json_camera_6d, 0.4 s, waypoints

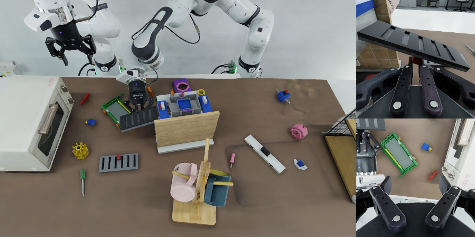R -353 -198 793, -2 58 81, -99 10 -10, 80. L -157 1 936, 16 94 -30, -98 13 -12, 12. Camera 884, 2 -58 -81
{"right": {"position": [-0.353, -0.198, 0.793], "rotation": [0.138, 0.809, -0.571, -0.990, 0.101, -0.097], "gripper": 0.080}, "left": {"position": [-0.157, 0.001, 0.936], "rotation": [0.079, -0.313, -0.946, -0.984, 0.127, -0.124], "gripper": 0.012}}

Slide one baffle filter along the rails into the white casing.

{"right": {"position": [-0.339, -0.151, 0.805], "rotation": [-0.235, 0.896, -0.378, -0.962, -0.157, 0.224], "gripper": 0.088}, "left": {"position": [-0.157, 0.002, 0.936], "rotation": [0.079, -0.313, -0.946, -0.984, 0.127, -0.124], "gripper": 0.000}}
